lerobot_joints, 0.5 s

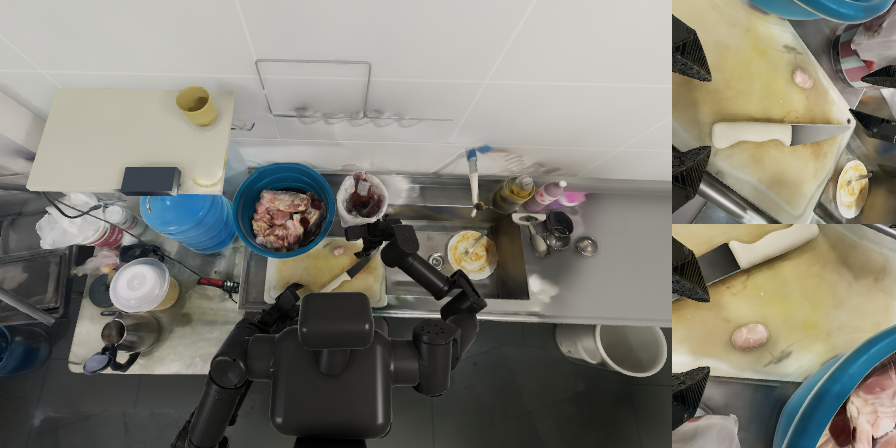R joints -29 -35 48 -114 24 43 79, 379 -65 353, -4 41 -91, 98 17 3, 61. L joints 58 22 -7 -156 -24 42 -36, 189 104 360, 46 -50 -73, -75 -66 -1, 60. Camera 71 -16 1626, 30 2 -96, 2 -100 -1
{"right_j1.pos": -28.6, "right_j2.pos": -35.4, "right_j3.pos": 47.7, "right_j4.pos": -114.3, "right_j5.pos": 23.5, "right_j6.pos": 43.0, "right_j7.pos": 79.0, "right_grip.pos": 64, "left_j1.pos": 58.1, "left_j2.pos": 21.6, "left_j3.pos": -7.5, "left_j4.pos": -156.0, "left_j5.pos": -23.6, "left_j6.pos": 42.3, "left_j7.pos": -35.8, "left_grip.pos": 64}

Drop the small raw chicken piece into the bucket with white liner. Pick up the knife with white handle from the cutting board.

{"right_j1.pos": -36.1, "right_j2.pos": -29.8, "right_j3.pos": 54.9, "right_j4.pos": -105.7, "right_j5.pos": 25.4, "right_j6.pos": 38.1, "right_j7.pos": 82.9, "right_grip.pos": 64, "left_j1.pos": 49.5, "left_j2.pos": 22.7, "left_j3.pos": -17.6, "left_j4.pos": -149.7, "left_j5.pos": -27.1, "left_j6.pos": 45.0, "left_j7.pos": -34.5, "left_grip.pos": 63}
